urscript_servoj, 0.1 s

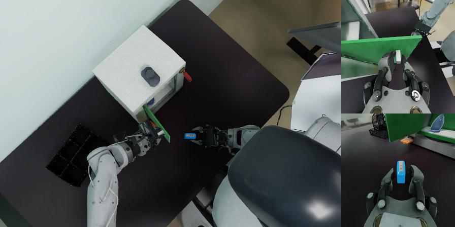R joints -106 -61 59 -96 -83 -5 -18, 299 -49 32, 74 65 -19, 66 -75 -1, 35. L joints 18 -43 -7 -87 44 -57 1, 382 56 210, -17 -85 -50, -98 20 0, 12. Camera 253 126 1334, 14 -13 -98, -70 -71 0
servoj([-1.8467, -1.0704, 1.0210, -1.6709, -1.4439, -0.0819, -0.3170]) # right
rq_move(182) # right
servoj([0.3123, -0.7467, -0.1166, -1.5134, 0.7685, -1.0029, 0.0251]) # left
rq_move(230) # left

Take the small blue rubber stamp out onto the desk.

servoj([-1.9192, -1.0148, 1.0476, -1.7141, -1.4321, -0.0742, -0.3578]) # right
rq_move(181) # right
rq_move(255) # left
